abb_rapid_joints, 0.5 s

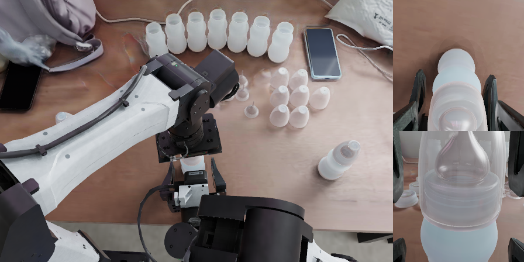R joints 80 125 25 85 72 12, 214 46 51, 99 12 -8, 12 -99 3, 84. L joints -40 93 73 -69 0 -51, 223 48 111, 2 -1 -100, 21 -98 1, 66. Camera -5 -1 704, 42 6 -91, 5 -100 -4
T_ROB_R: MoveAbsJ [79.6,124.6,25.2,85.2,72.2,12.0], vmax, fine, tool0;
T_ROB_R: g_MoveTo 84.0;
T_ROB_L: MoveAbsJ [-39.6,92.7,73.0,-69.1,0.0,-51.4], vmax, fine, tool0;
T_ROB_L: g_MoveTo 65.7;

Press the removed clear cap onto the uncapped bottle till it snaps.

T_ROB_R: MoveAbsJ [85.1,119.1,17.8,82.4,73.1,15.6], vmax, fine, tool0;
T_ROB_R: g_MoveTo 84.3;
T_ROB_L: MoveAbsJ [-39.6,93.2,81.9,-73.9,0.2,-51.4], vmax, fine, tool0;
T_ROB_L: g_MoveTo 66.0;
